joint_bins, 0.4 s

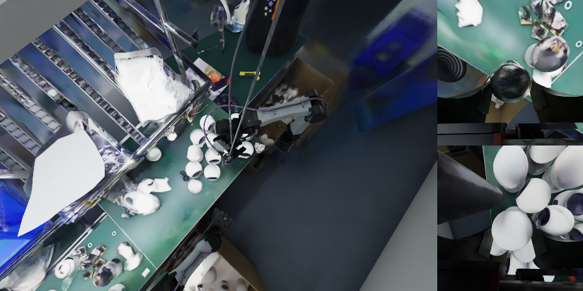R joints 49 98 80 -47 -25 -29, 206 -19 260, -7 58 -82, 99 -7 -13, 82. L joints 75 129 120 -53 22 35, 180 837 236, 47 31 -83, 57 -82 1, 81. Camera 133 155 1114, 15 -18 -97, -77 -64 0

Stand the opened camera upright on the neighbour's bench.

128 129 121 136 128 128 165 128 128 128 128 128 128 165
